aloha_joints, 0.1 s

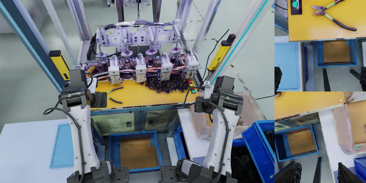R joints -21 73 88 -81 -7 -10, 253 -265 372, 43 -4 -90, -17 -98 -4, 45. L joints 13 77 98 -83 6 11, 276 239 404, 48 2 -88, 1 -100 -2, 94. Camera -96 46 1015, 57 -1 -82, -2 -100 0
[0.228, 1.337, 1.709, -1.448, 0.098, 0.192, 1.00, -0.373, 1.274, 1.544, -1.411, -0.113, -0.171, 0.48]

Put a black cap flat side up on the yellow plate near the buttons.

[0.228, 1.337, 1.709, -1.448, 0.098, 0.192, 1.00, -0.615, 1.143, 1.340, -1.260, -0.072, -0.112, 0.37]
